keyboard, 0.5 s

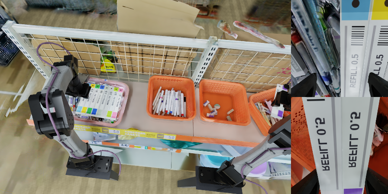R 658 749 351, 6 99 13, 91 0 -40, 51. L -323 804 429, -7 100 2, 98 7 -16, 62. Camera 909, 2 88 47, 100 -2 0

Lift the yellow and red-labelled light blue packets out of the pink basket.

R> d36 f34 s4 k1 j1 x6 L> f1 x24
